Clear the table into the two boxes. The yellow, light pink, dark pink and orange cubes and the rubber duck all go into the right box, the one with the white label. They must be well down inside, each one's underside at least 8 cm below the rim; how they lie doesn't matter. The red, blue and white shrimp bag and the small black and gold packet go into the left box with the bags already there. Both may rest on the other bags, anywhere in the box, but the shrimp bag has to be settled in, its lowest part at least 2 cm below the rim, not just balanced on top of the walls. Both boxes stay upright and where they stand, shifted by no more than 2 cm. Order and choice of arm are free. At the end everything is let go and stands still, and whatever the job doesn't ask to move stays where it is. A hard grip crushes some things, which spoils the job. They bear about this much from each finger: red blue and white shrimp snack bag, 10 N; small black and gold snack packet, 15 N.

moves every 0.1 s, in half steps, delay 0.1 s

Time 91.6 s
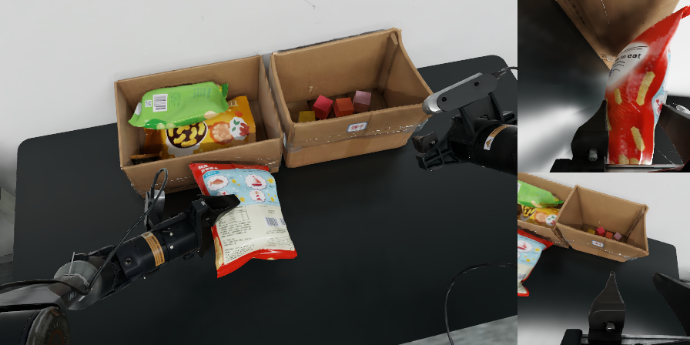C564 R572636336487575564590481540063 L489666312574538555526408530073

L513414487547508512500
L517404502562512519500
L514406527568508529500
L505410545571502533500
L497412561571492537500
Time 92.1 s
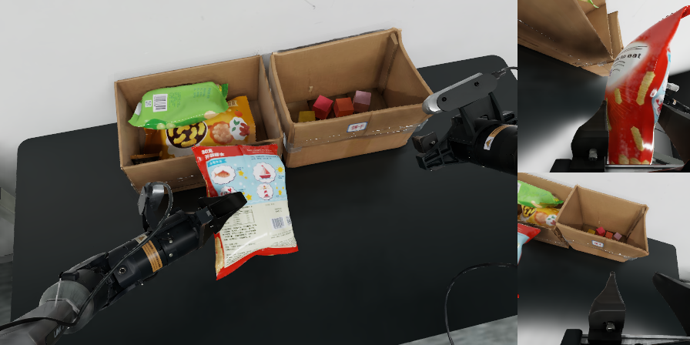C564 R572636336487575564590481540063 L491648312574526562540409490073

L490414569570486539500
L486416573565480544500
L482416576563478544500
L481416575558474549500
L479418574552470553500
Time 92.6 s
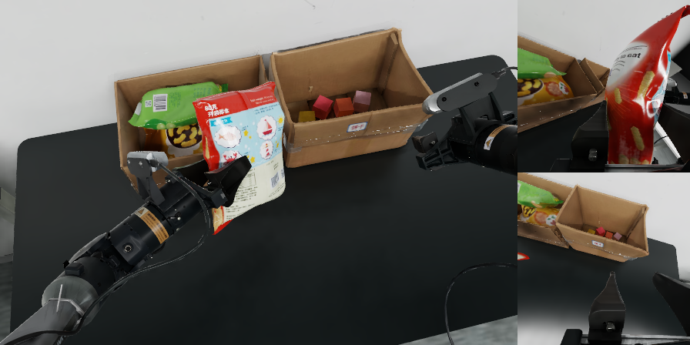C564 R572636336487575564590481540063 L490633324564515576564435459073

L475432573542468559500
L472444571536468562500
L467468566523470567500
L465482561514472572500
L466496555502474572500
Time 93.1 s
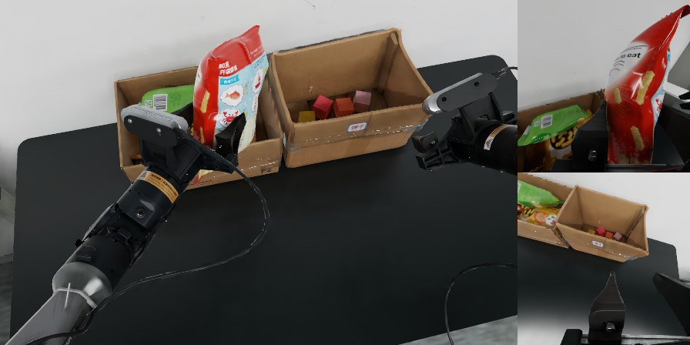C564 R572636336487575564590481540063 L486622337542515589590483460073

L467502548494478575500
L472512539483486574500
L474524534475492573500
L475528523470496561500
L485528513472504547500
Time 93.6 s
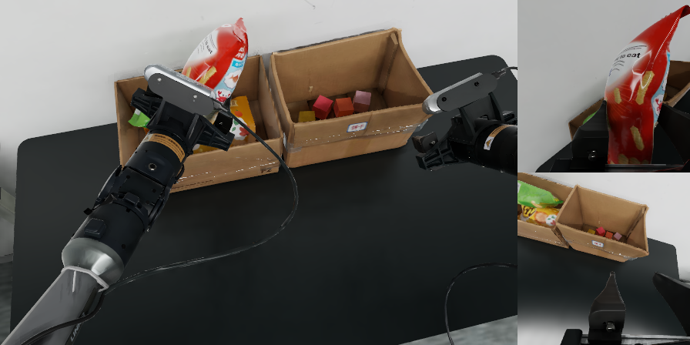C564 R572636336487575564590481540063 L479621345519536591590531469073

L489528508470514548500
L496532504463526547500
L496536500457534550500
L492542494456544548500
L491548491458550544500
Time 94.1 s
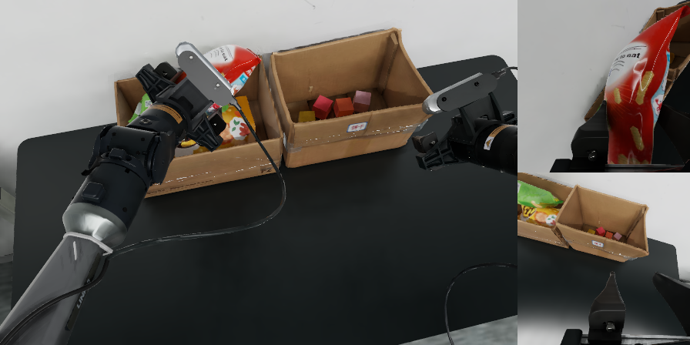C564 R572636336487575564590481540063 L477626347514560579567553448073

L485568490457554537500
L479588492456552530500
L470598503462526514500
L464600514470500503500
L474582516482490496500
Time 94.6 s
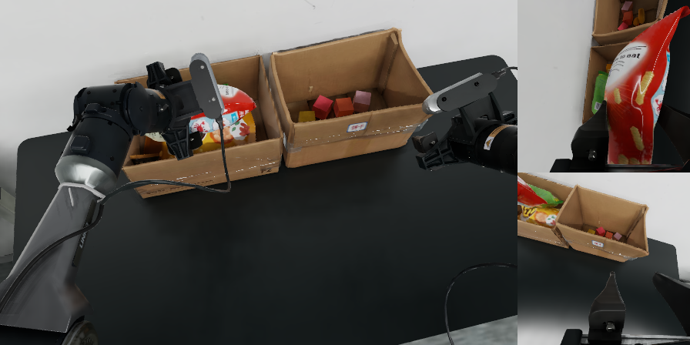C564 R572636336487575564590481540063 L472641347518582555534547419072

L486564515491490496500
L495536511496492496520
L501518507498494495520
L501510503498496495512
L503512499496496496500
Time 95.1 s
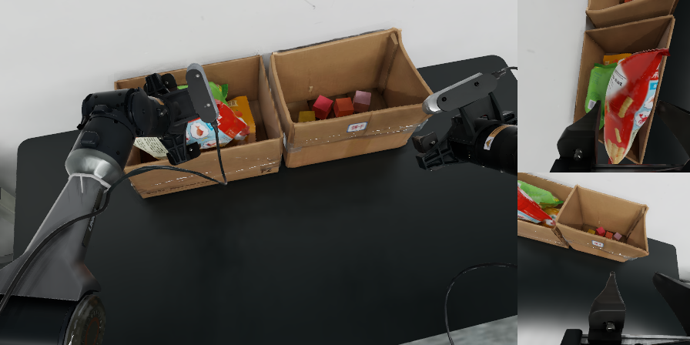C564 R572636336487575564590481540063 L469649349516584552537544418091

L502512496496496496500
L504512497494496495500
L504512497496496496500
L502510496
L502506496
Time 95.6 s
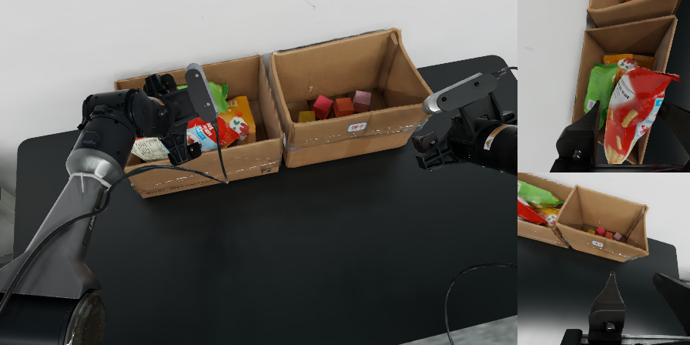C564 R572636336487575564590481540063 L469650349516584552539543419091

L502504496
L501504498
L501504498
L501504498
hold
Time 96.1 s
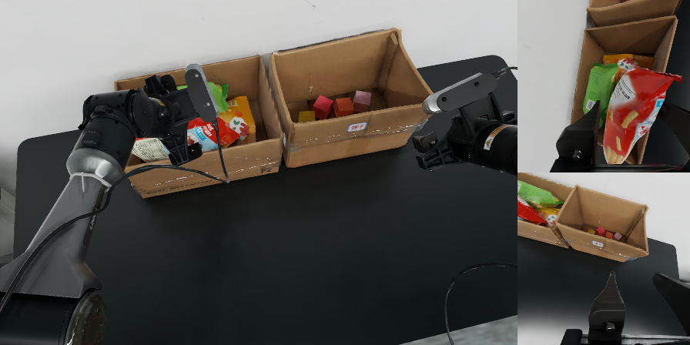C564 R572636336487575564590481540063 L469650349516584552540542419091

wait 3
L499474488
L498450477499502502500
L503412459506506505500
L506380452516508508500
L506374452525510512500
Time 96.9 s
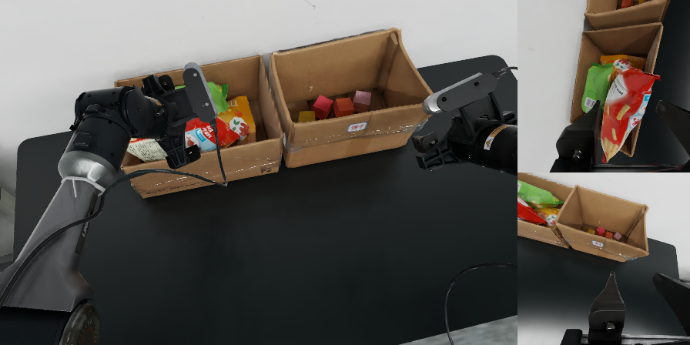C564 R572636336487575564590481540063 L469641344517584552539543418091

L511386454527510513500
L512410461525510512500
L510424471524508510500
L504448487519506507500
L502468496513504506500
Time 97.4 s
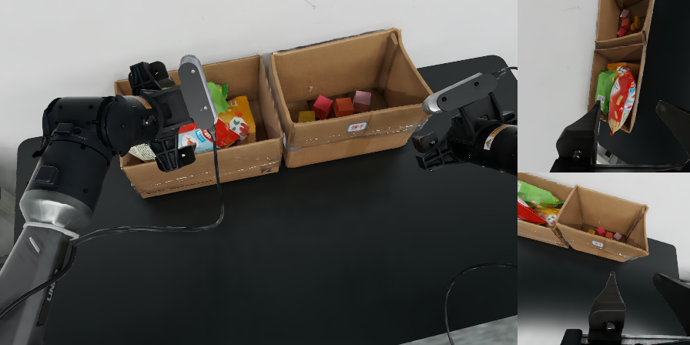C564 R572636336487575564590481540063 L471625336516578561533554423091

L499480502508504506500
L499484502508504506500
L499484502506502505500
L499484502507502504500
L501486503507502504500
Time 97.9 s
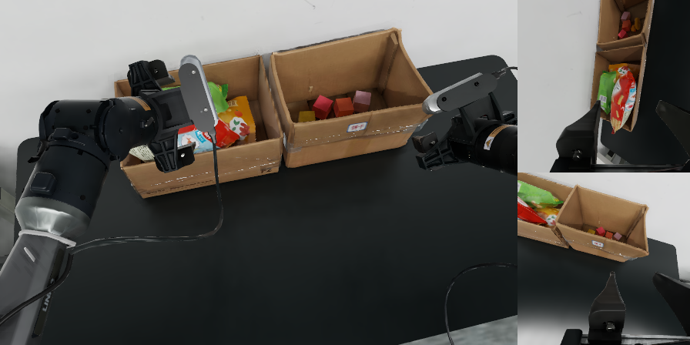C564 R572636336487575564590481540063 L471624336515576563531556423091

L501488503
L501494503
hold
hold
hold
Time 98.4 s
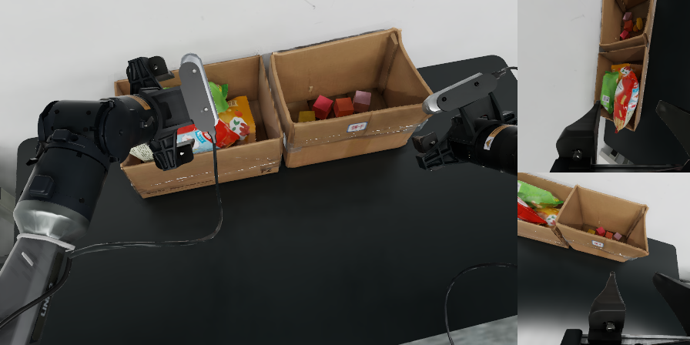C564 R572636336487575564590481540063 L471622336515575564530559425091

hold
hold
hold
hold
hold
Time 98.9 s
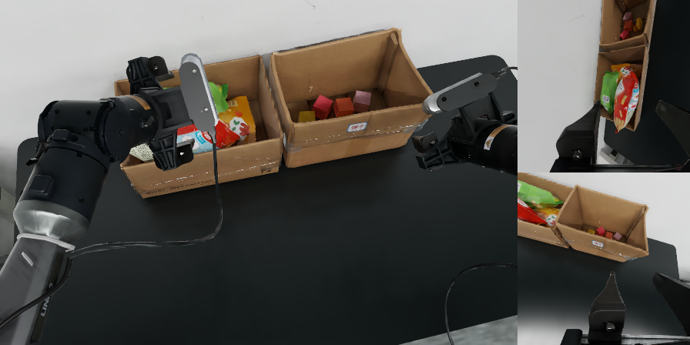C564 R572636336487575564590481540063 L471622336515575564530559425091

hold
hold
hold
hold
hold
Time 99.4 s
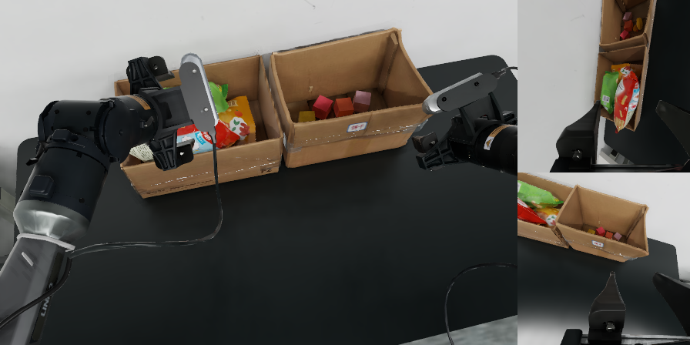C564 R572636336487575564590481540063 L471622336515575564530559425091

done
